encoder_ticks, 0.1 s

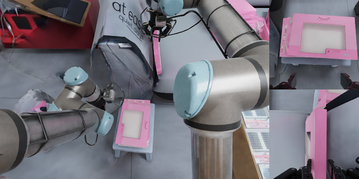R joints 98 -42 46 -94 -89 8, 781 -64 156, -1 1 -100, 0 100 1, 36. L joints 65 -70 131 -156 -104 -112, 448 173 -18, -2 -26 -97, -100 6 0, 88. Camera 108 29 758, 52 2 -86, 1 -100 -1
3157,1574,2573,976,1032,2135,36,2790,1254,3535,270,866,774,88

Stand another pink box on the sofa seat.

3179,1589,2506,1029,1020,2156,36,2790,1254,3535,270,866,774,88
